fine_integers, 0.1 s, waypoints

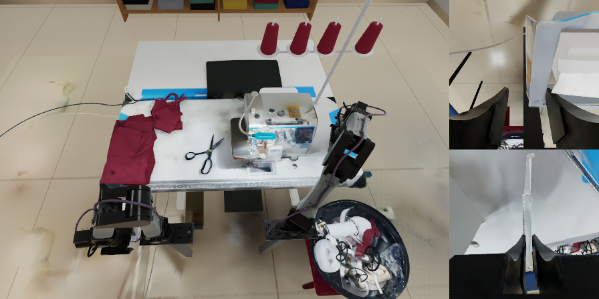R 335 -484 75, 18 -5 -98, -31 -95 -1, 9. L -17 411 -43, 2 12 -99, 100 1 2, 52. Camera -179 42 971, 51 -3 -86, -4 -100 2
33506,-48356,7541,30656,-4891,2935,891,-1695,41061,-4332,-21565,-21779,-1546,5187

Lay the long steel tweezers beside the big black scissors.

33494,-48311,7557,30627,-5005,2986,16,-7825,41245,-3917,-22704,-20353,-1532,5186
